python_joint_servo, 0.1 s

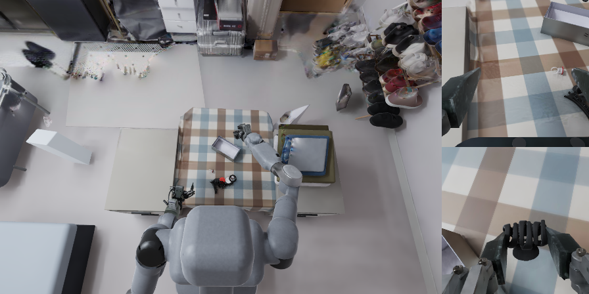R joints -7 69 -54 42 77 -23 2, 702 -117 100, 53 27 -81, 36 -93 -7, 41. L joints 111 -73 -27 -124 -9 13 -1, 311 201 230, 82 -15 -55, -17 -99 1, 88. Camera 63 1 1528, 34 0 -94, 3 -100 1
right.servo_j([-0.121, 1.205, -0.936, 0.732, 1.348, -0.401, 0.033])
right.gripper.move(0.041)
left.servo_j([1.938, -1.266, -0.478, -2.165, -0.157, 0.229, -0.021])
left.gripper.move(0.088)

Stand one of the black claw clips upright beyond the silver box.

right.servo_j([-0.141, 1.263, -0.965, 0.613, 1.352, -0.351, -0.017])
right.gripper.move(0.031)
